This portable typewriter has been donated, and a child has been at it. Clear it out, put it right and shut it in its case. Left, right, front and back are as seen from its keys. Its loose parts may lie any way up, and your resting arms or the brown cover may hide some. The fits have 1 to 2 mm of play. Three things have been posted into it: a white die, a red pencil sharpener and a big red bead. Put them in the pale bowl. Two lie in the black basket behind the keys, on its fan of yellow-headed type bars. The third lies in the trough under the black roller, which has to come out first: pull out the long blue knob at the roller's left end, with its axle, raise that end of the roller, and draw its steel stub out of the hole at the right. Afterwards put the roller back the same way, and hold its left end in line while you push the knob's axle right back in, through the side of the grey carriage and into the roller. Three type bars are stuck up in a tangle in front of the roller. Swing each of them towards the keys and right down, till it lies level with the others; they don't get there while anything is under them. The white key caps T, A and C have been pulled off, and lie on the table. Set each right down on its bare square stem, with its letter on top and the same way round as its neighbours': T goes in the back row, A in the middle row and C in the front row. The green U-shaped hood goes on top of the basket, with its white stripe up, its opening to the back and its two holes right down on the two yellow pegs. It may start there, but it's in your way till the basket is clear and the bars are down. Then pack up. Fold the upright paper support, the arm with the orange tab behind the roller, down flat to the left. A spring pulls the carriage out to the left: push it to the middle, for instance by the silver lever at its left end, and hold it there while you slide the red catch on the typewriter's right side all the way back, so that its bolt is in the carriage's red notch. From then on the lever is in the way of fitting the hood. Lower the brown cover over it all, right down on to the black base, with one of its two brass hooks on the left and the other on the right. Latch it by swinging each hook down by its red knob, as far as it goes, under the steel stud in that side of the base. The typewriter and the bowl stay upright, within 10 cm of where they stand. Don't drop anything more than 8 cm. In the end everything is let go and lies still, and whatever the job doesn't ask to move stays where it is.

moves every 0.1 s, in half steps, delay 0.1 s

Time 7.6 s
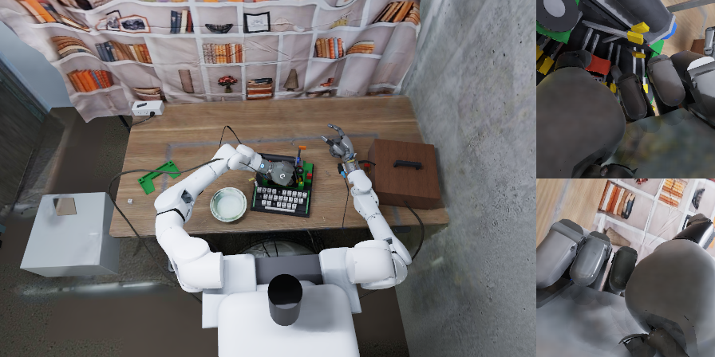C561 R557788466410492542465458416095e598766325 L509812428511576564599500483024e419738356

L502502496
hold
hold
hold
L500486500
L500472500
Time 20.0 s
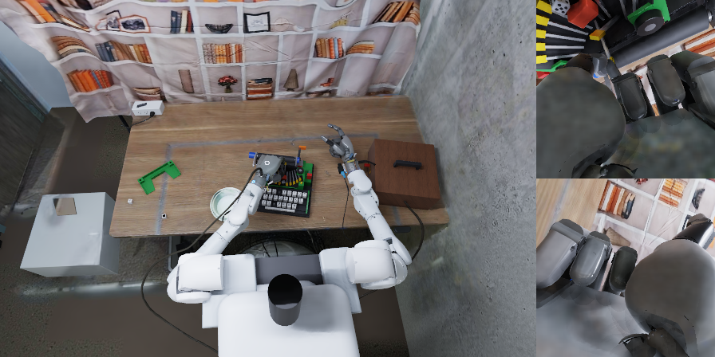C561 R557788466410492542465458416095e598766325 L509803429528590532493469595000e427773309

L483522487476496524500
L489506491476496526500
L492500495476496526500
L494500496476496526500
L490502495478496529500
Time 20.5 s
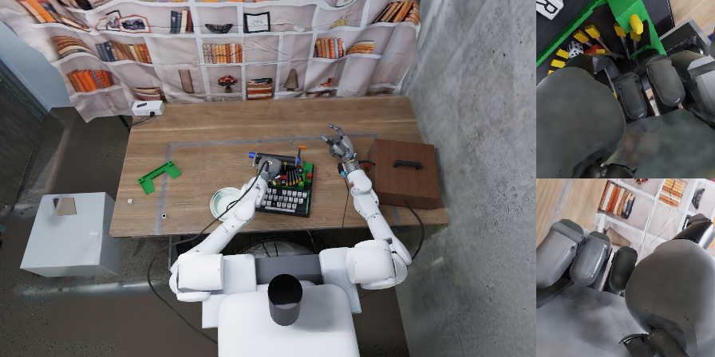C561 R557788466410492542465458416095e598766325 L504809425504600509493491599000e429772316

L488510493483496521500
L486516493487498515500
L482520493493498508500e491494509
L482520495
L484514497
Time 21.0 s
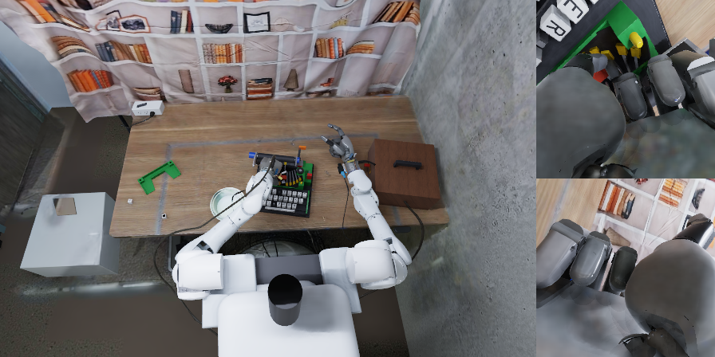C561 R557788466410492542465458416095e598766325 L501814423492600499491500600000e431770323

L490506497
L496480500500500502514
L496456500500502502505
L514446505501512510507
L527450510503520516509
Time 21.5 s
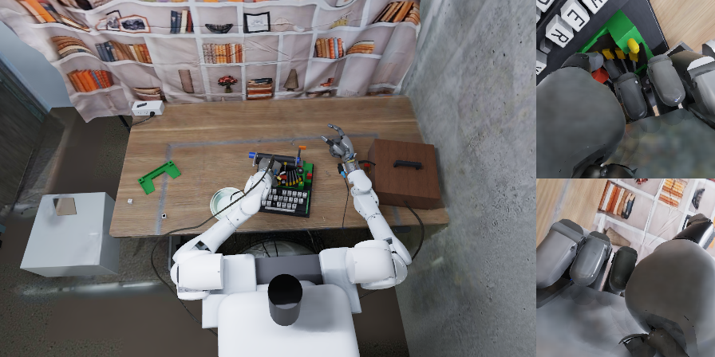C561 R557788466410492542465458416095e598766325 L500809422489599498494501600006e430769326

L541460509504528522518
L543470509504530524514
L542476507504530524508
L536478506505526520500
L528482506503520516500
